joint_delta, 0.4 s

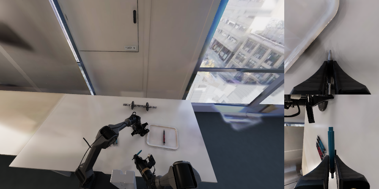R joints 97 99 -25 73 -53 63, 136 7 80, 71 51 -48, -32 -37 -87, 9. L joints -38 130 -96 -18 54 115, 345 -18 17, -3 -21 -98, -62 77 -14, 9. Camera -100 -42 952, 71 4 -71, 6 -100 1

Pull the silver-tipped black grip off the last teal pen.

R500500500500500500491 L482490516500490482491
